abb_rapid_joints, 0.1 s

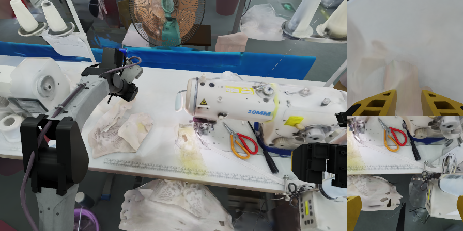R joints -13 76 98 -83 -6 -11, 274 -276 322, 50 -1 -87, -1 -100 1, 94. L joints 1 138 123 -39 3 24, 610 235 100, 59 -3 -81, -34 -92 -21, 23. Camera 94 -8 670, 59 7 -80, 13 -99 0
T_ROB_R: MoveAbsJ [-13.2,76.1,98.2,-83.2,-5.6,-11.0], vmax, fine, tool0;
T_ROB_R: g_MoveTo 94.0;
T_ROB_L: MoveAbsJ [1.0,138.3,122.9,-38.9,3.2,24.1], vmax, fine, tool0;
T_ROB_L: g_MoveTo 23.3;

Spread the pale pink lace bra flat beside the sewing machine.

T_ROB_L: MoveAbsJ [0.7,138.5,122.6,-39.2,2.0,24.0], vmax, fine, tool0;
T_ROB_L: g_MoveTo 24.9;
